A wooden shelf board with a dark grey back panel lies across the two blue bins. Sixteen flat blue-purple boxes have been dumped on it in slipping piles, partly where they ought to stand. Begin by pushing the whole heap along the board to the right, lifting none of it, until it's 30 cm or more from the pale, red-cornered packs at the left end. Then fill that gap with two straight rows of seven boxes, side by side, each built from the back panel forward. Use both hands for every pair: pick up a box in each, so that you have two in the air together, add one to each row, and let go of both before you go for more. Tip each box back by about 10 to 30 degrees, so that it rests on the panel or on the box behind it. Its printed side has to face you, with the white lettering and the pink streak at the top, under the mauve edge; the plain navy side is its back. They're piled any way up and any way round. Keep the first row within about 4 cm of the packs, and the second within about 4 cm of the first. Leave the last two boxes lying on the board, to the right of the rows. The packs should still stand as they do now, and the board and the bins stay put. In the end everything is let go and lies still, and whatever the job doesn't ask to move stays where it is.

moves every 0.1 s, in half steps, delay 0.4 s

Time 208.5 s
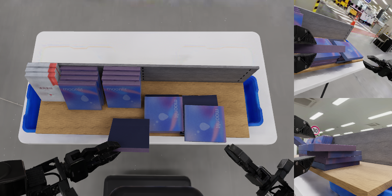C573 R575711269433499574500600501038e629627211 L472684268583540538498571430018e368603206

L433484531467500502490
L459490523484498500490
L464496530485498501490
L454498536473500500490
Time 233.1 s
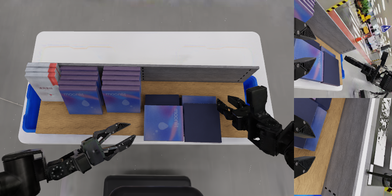C573 R574698311476572566595503532039e630608211 L490683279583525550539538416037e368623220

R559526477504484501500 L539520476517500508500
R557528477510476502500 L546526480526500512500
R561534476506484499500 L542522479519500509500
R530522487500494500500 L542528479520498511500
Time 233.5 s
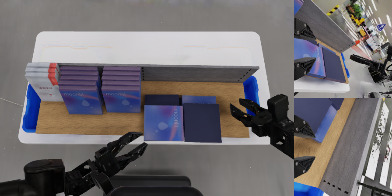C573 R586700307466568565589501545039e630601206 L498688273581524554536553423037e372635222

R507508496 L550536481529498515500e546586488
R498504500 L540526481516500510500e534560486
L535530484516498510500
L548532487528498513500
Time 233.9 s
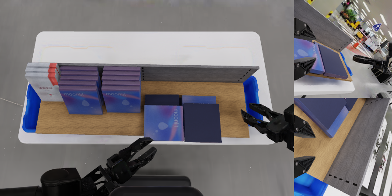C573 R594704304457564564583500556039e630601205 L506693270578520559531570435037e377647223

L537530482516500510500
L536532488518500512500
L549534491529498515500
L540526489516500510500
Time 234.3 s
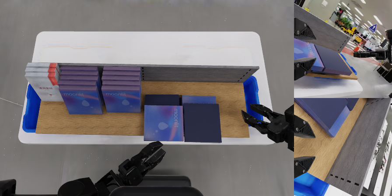C573 R594704304457564564583500556039e630602205 L516698267576515563525582449037e386661222

L536532494518500512500
L549534503531498516500
L538528497518500510500
L530528503516500510500
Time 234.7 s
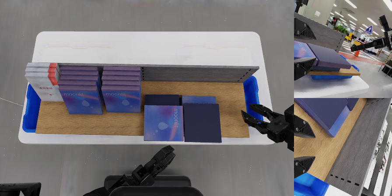C573 R594704304457564564583500556039e630602205 L525704265575512565517592464037e398672222

L535524508522498511500
L538526505520498511500e551526494
L520518503511500507500e527514492
L516518504509500506500
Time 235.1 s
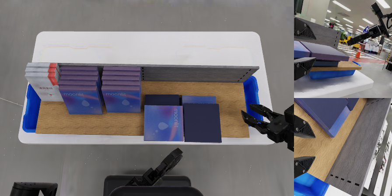C573 R594704304457564564583500556039e630602205 L531708265574508567511597477037e407678222

L519512507511500505500
L519512505511498505500
L513510505509498504500
L512510501507500504500
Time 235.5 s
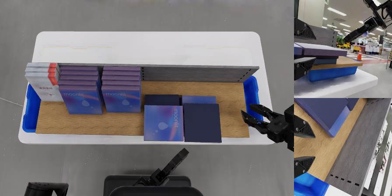C573 R594704304457564564583500556039e630602205 L538712265573504568505599489037e415681221

L512510503507500504500
L512508503507500504500
L513506505507498504500
L507504504
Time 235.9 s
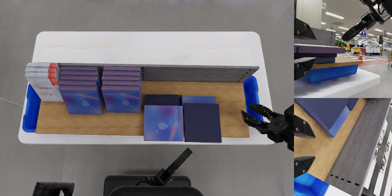C573 R594704304457564564583500556039e630602205 L540714266573502568502600494037e419683222

L504502501
hold
hold
hold
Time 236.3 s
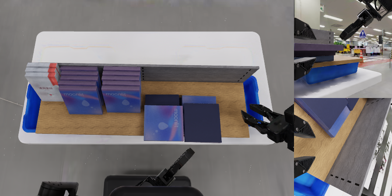C573 R594704304457564564583500556039e630602205 L543715266573501569500600499037e421684222

hold
L507500522
L511500540
L508496543
L513496530
L520498521
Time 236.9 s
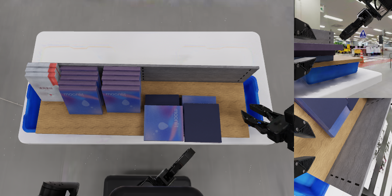C573 R594704304457564564583500556039e630602205 L544716268573501569500600498037e423684223

L518496521
L509500514
L507500512
L509500513
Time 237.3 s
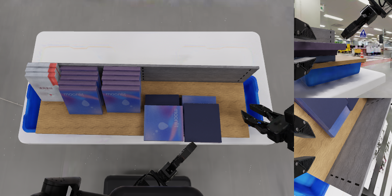C573 R594704304457564564583500556039e630602205 L546716273573501569500600498037e424684225

L510498517
L511498515
L511498515
L507498512
